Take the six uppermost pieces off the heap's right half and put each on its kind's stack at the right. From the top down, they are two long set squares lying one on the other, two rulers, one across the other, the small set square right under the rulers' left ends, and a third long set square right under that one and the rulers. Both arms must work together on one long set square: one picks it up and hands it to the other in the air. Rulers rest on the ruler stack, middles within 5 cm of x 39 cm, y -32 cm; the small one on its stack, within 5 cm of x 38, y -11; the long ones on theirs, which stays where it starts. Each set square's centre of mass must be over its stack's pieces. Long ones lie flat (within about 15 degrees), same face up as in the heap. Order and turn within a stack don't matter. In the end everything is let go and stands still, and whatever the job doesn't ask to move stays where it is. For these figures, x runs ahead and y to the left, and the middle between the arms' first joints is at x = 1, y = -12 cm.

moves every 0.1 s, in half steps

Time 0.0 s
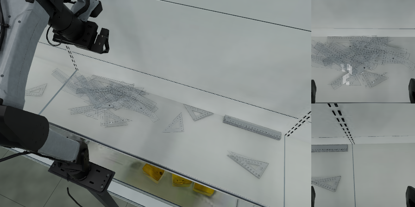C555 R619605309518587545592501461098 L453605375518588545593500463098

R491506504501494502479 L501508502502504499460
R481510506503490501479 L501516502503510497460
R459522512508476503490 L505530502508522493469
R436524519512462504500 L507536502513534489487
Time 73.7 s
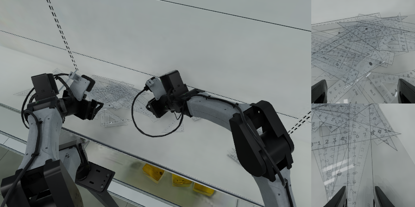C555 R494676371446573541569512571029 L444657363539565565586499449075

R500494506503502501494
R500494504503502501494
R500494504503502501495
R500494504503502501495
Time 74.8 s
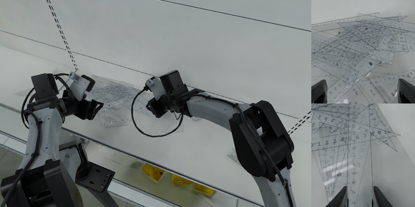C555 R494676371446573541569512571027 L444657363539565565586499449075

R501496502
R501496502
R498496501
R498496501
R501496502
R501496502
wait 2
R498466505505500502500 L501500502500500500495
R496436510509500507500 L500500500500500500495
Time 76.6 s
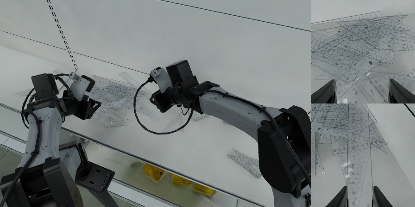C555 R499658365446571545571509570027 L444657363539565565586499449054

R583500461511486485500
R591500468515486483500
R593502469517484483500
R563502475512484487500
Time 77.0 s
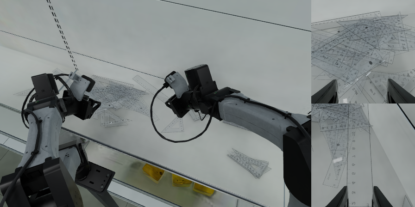C555 R513657362450572549570500572027 L444657363539565565586499449052

R562502473514484486500
R567506469514482486500
R584506462516482485500
R560504472513482489500
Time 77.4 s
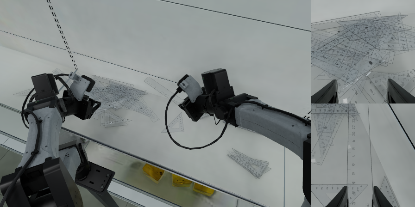C555 R525657359454571553567489573027 L444657363539565565586499449052

R557504469513480489500
R561506463513478489500
R578508458514478486500
R554504468512482491500
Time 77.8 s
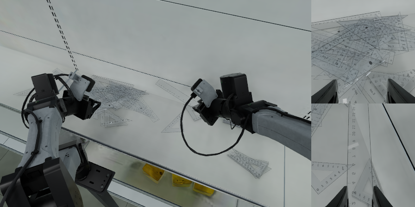C555 R537656357456570557564480574027 L444657363539565565586499450052

R550506467512480491500 L501498504503498501500
R557510465513478489500 L505498507503494501500
R576512459514478486500 L507502508500492500500
R549508466511480489500 L503510503496492500500
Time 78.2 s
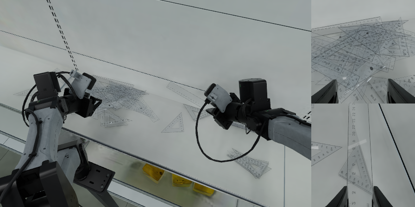C555 R548656354458568560560471575027 L445656365538564567587500450052

R547506466511478489500 L507516508496484500500
R554508463513478489500 L512520515496478501500
R574510458515478488500 L514528514493472498500
R546510464510480492500 L501538502488472498500
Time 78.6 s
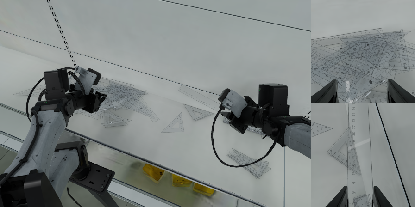C555 R559656351460566563555462574027 L449654369534561571589503455052

R542508466512478491500 L498538507488468498500
R550510463513478490500 L501540514489464500500
R567510458515478490500 L507540519489462500500
R540510465512478491500 L492546507487466501500
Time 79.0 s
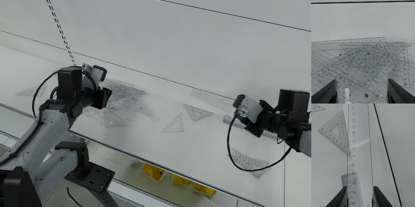C555 R571655348462564567550454573028 L453654373528560575593501464052

R538508466512476491500 L488544507488462503500
R547510462513476490500 L492540512493462503500
R565512457515476490500 L498540518493462503500
R537512462510478494500 L487536510493466505500
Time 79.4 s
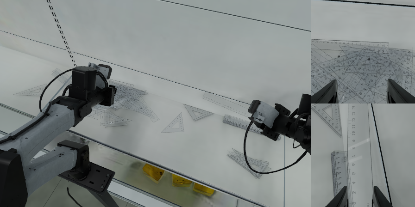C555 R582655346463562570544446571028 L456658377519562576597500476052

R533510463512478493500 L485536510493470505500
R540510460514476492500 L491528514498472505500
R558510456516476492500 L498532518498474505500
R529510465511476496500 L494522511500478504500
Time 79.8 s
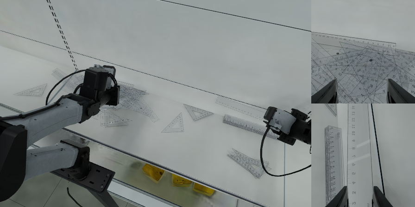C555 R594655342465560572538439569028 L458662379511564576599501486052

R523518471511476496500 L493522514500480504500
R523526478512476497500 L497520519501484504500
R532530479510480498500 L498524518500488504500
R520534486507482502500 L497518514501490504500
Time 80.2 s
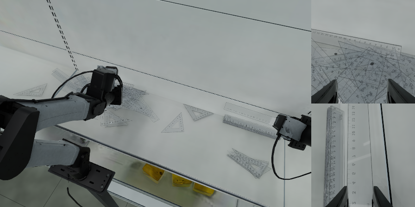C555 R602658339465559573532435568028 L459666382506564577600501491052

R508530493508482503500 L498512512501492504500
R503528497506486504500 L497510510501494504500
R502520499506488504500 L497510508500494504500
R499518498504488505500 L496506506501494504500
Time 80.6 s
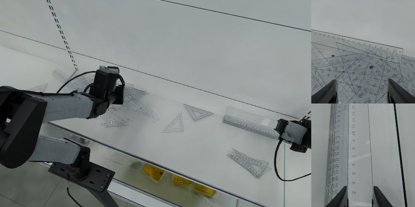C555 R604663339463558572530434569028 L460668384505564577600501492052

R497514497505490507500 L495504504501496504500
R497512499505490507500 L495504504501496504500
R497512499505490507500 L495508504500496504500
R499518498503490507500 L495508504500496504500
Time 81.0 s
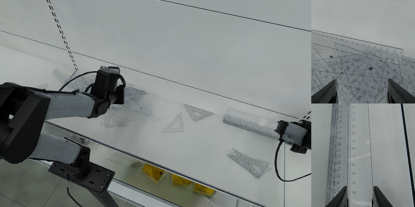C555 R605664339463558572529434569028 L460668384505564577600501493052

R499514498505492507500 L497506503501496504500
R496508500505492507500 L496502501
R490504497505492507500 L494502500501496504500
R490504496503490507500 L491502499500496504500
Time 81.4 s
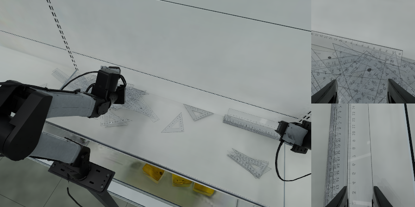C555 R606665340463558573529433568028 L461669385505564577600500493052

R490504496503490507500 L491502499500496504500
R490506496503492507500 L492502501502496506500
R490504496502494506500 L494502500
R492500497501496504500 L495502498
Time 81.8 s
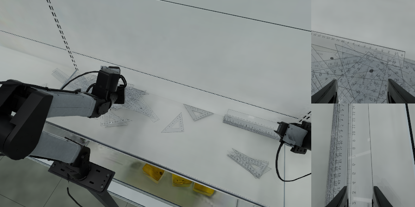C555 R606666340460556572528433568028 L460668385503563577600502494052

R495502498 L497502497
R497504497 L499504498
R499504496 L499504498
L499504498
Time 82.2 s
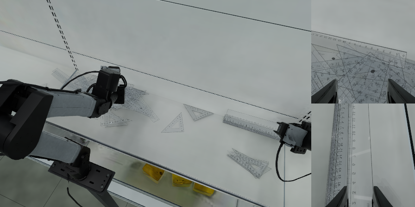C555 R605666339459556572528432568028 L460668385502563578600503495052

L499504496
L499504496
L499504496
L499504496
L499504496
L499504496
L499504496
L499504496
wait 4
R499508498 L501502497
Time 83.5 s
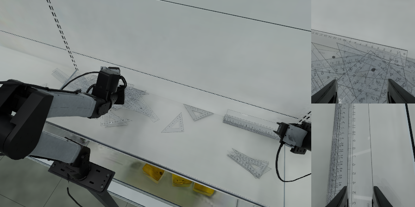C555 R605666339459556572528433568028 L459669385502563577600503495052

R499514496499500503500 L502506495499500498500
R500518500 L504510499
R501522504 L507510502
R500522504 L510514503499500496500
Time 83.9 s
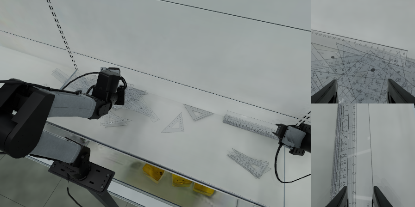C555 R605668339459556572529433569028 L460670385503562578600502495052

R500520506497500503500 L509516501
R501518508 L507516502
R502516510 L509514501
R503506512 L506512500
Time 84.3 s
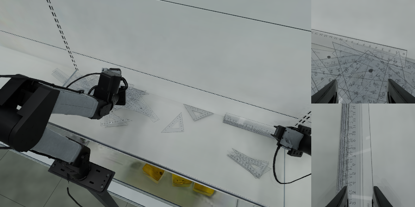C555 R605671339458557571530435570028 L460671386503563578600502495052

R503500512 L506508498
R503498512 L504506499
R503498512 L504506499
R503498512 L502506499
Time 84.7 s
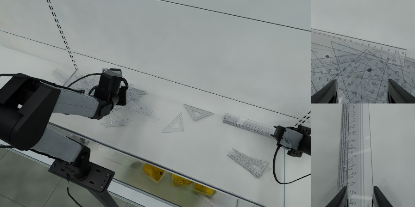C555 R605672339458557571530435570028 L461672385503563578600502495052

R503496512 L502504499
R502496510
R504494509
R506494509
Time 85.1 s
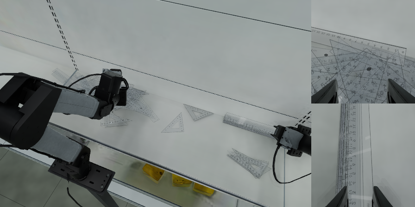C555 R605672340458557571530435570028 L461672385503563577600501495052

R504494505
R501496504
hold
hold
L499504498
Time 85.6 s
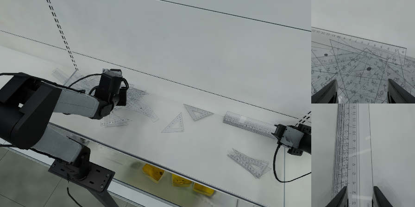C555 R606672340458556571530435569028 L461672385503563577600501495052

L499506496
L499510496
L499512496
L499512496
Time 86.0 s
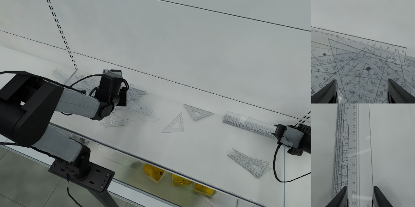C555 R606672340458556571530435569028 L461673385504563578600501495052

L497512497
L497512497
L496512495
L496508495
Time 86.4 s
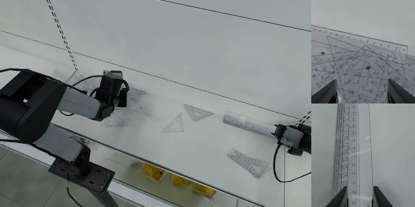C555 R606672340458556571530435569027 L461674385504563578600501495052

L496506495
L496506495
L496506495
L496506495
L497506497
L497506497
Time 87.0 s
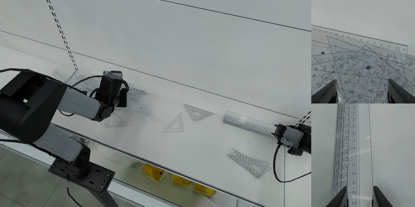C555 R606672340458556571530435569027 L461674385504563578600501495052

L497506497
L500500500500500500500
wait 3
R500500500500502500514 L500500500500500500495
R500500500500502500508 L500500500500500500495
L500500500500500500494
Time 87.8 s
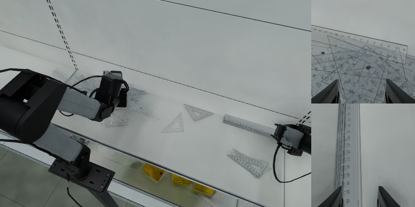C555 R606672340458556571531435570037 L461674385504563578600501495047

L500500500500500500494
L500500500500500500494
L500500500500500500494
L500500500500500500494
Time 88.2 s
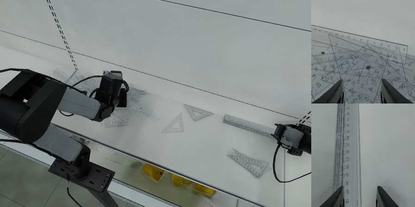C555 R606672340458556571531435570035 L461674385504563578600501495039

L500500500500500500494
L500500500500500500494
L500500500500500500494
L500500500500500500495
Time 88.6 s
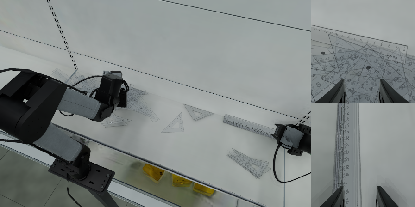C555 R606672340458556571531435570035 L461674385504563578600501495036

R493464481 L504470511509500496507
R485428463 L511442523518500491500
R477424464 L506420509514500492500
R471446475506498498500 L498404494507500497500
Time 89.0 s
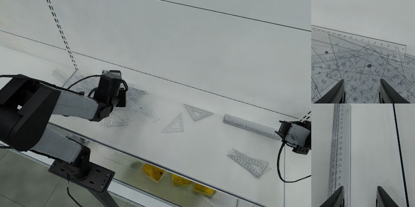C555 R604660338460555573530432567035 L460672383503564577600501495036

R457476472494498507500 L512402491507500497500
R441488461484500515500 L532404498512500493500
R446490466481500516500 L553426488510498494500
R460496469478502520500 L565438481510494494500
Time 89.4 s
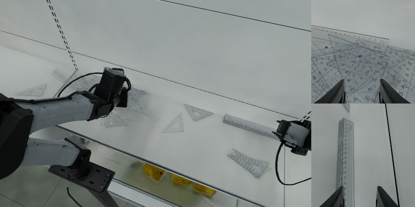C555 R598656334457557570533438571035 L465665377505567574599503490036

R470504473478504520500 L565440485512490493500
R479500480481504518500 L566446493516486492500
R483492485481502518500 L569458496515484490500
R484488487483502517500 L575468494515484490500
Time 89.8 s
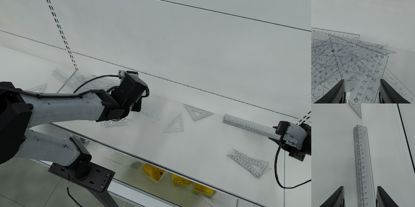C555 R594658330452561563541452577035 L478662372505566575599504489036

R489488494490500513500 L553466503515484490500
R486494493489500515500 L555464504515484488500
R485496489485500517500 L565466500515484488500
R482496488482500520500 L585470492515488488500
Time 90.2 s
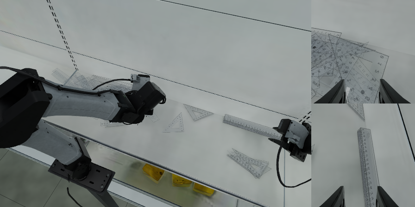C555 R593657328450563559545460580035 L488663369503564577600505492036

R486498493488500518500 L562470499513488489500
R487498494490500517500 L562468499513486489500
R483496490487500520500 L569470496515488488500
R482496488483500522500 L589472491514490486500
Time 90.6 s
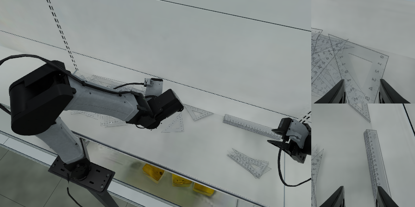C555 R592657326446564555548470582035 L498664366502562578600505494036

R486496493490500517500 L565472496512490487500
R487496494490500517500 L568472497512488487500
R486496491487500520500 L574474492512490487500
R484494491485500523500 L592478487512492487500
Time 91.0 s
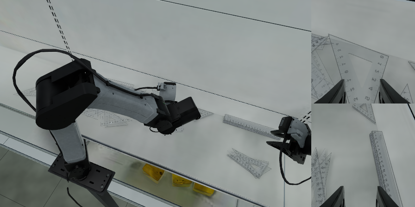C555 R590657325442564551550479584035 L509664363501561580600504496036

R487494494490500519500 L566476493512492487500
R490494496491500516500 L569474494512490487500
R489494494490502517500 L576474491513490489500
R488494492488502520500 L595478484512492487500
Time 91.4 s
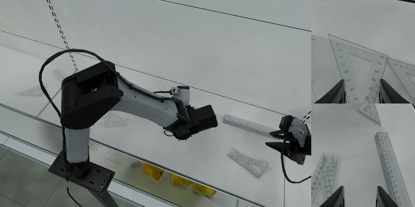C555 R589657324439564547552487585035 L520665360500559581600504497036

R489494494491502516500 L571478489512494487500
R490496496493500516500 L569486494511494485500
R491494495493500516500 L566490498510492487500
R491496495491500516500 L571496494509494490500
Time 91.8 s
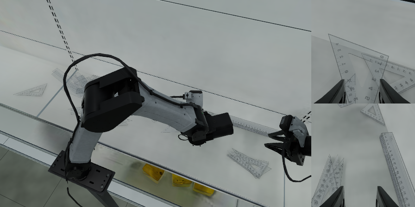C555 R588657323436563544552494585035 L530667357500557582600501499036

R492494497494500513500 L557502497507496491500
R493494498497500510500 L546502503507496491500
R493494498497500510500 L535502508508496493500
R493494498497500510500 L531500507508498493500
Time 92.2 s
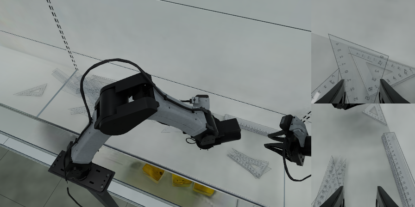C555 R588657322435563543553496585035 L535671357500557582600501500036

R493494498497502510500 L528498506509498494500
R495494498497502510500 L528490506508498493500
R495496498499500509500 L528490506508498493500
R496498500498500507500 L526490507508500493500
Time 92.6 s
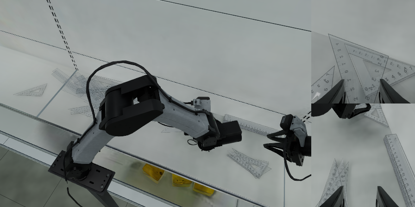C555 R587657322433561542553500585035 L536674357499557582600501501036

R498498501 L528492506508500493500
L526492507506500493500
L524488506507500495500
L524484506506500493500
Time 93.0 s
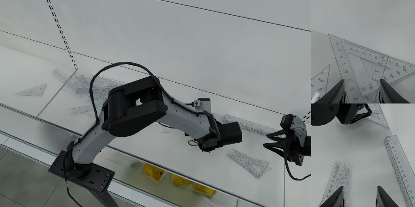C555 R586656322432560542553501585035 L537675357499557582600501501036

L521480505506500493500
L521480505506500493500
L521480505506500493500
L521480505506500493500
L515484505507500495500
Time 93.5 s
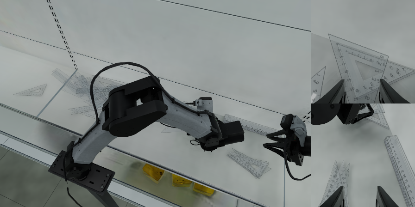C555 R586656322432560542553501585035 L539674357500556583600498501036

L508490503
L503496501
hold
hold
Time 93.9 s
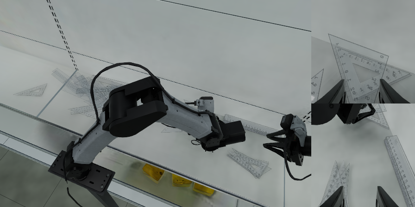C555 R586656322432560542553501585035 L540673358501554584600498501036

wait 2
L499506498
L498512494
L498516494
L497520497
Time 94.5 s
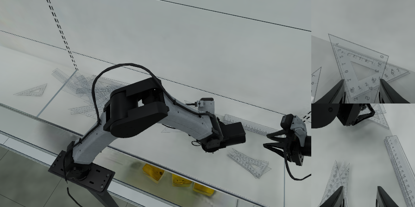C555 R586656322432560542553501585035 L540674357501554584600497500036

L494520500
L493522503
L491522504
L488520503
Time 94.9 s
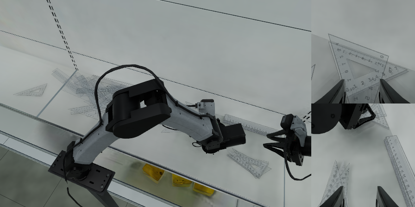C555 R586656322432560542553500585035 L541676357502554584600496500036

L486514503
L486512503
L486510503
L486510503
L486510503
L487510501
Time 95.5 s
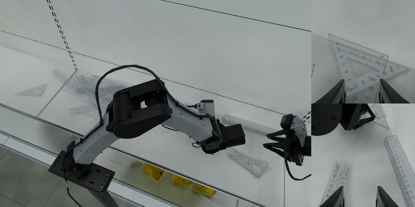C555 R586656322432560542553501585035 L541677357502554584600496500036

L489508500
L494506500
L496504500
hold
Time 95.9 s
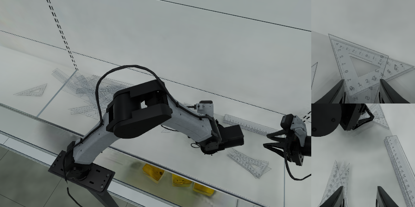C555 R586656322432560542553500585035 L540677357501554584600497500036

hold
hold
R499500498500500500514 L500500500497500499515
R499500498498500501514 L500500500497500499515
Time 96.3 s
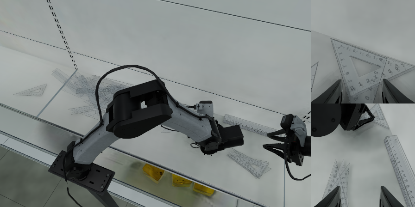C555 R586656322432560542553501585045 L540677357501554584600498500046

R499500498498500501507 L500500500497500499508
hold
hold
hold
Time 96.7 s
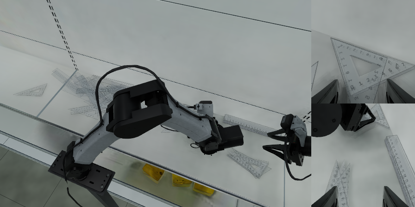C555 R586656322432560542553501585049 L540678357501554584600498500050

hold
hold
L512468504503500490500
L521440505504500483500
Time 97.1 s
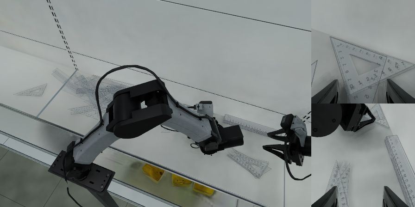C555 R586656322432560542553501585049 L540678357501555584600497500050

L526430505505500481500
L517414500503500486500
L507404495503500492500
R486500508 L493412498502500495500
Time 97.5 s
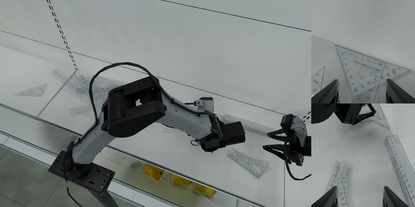C555 R586656322432560542553501585049 L539673357501555584600498500050

R472500516 L486422501503500492500
R448500525 L461436505502504493500
R420500527493502505500 L433452505500506500500
R411502520488504509500 L424462509498508505500
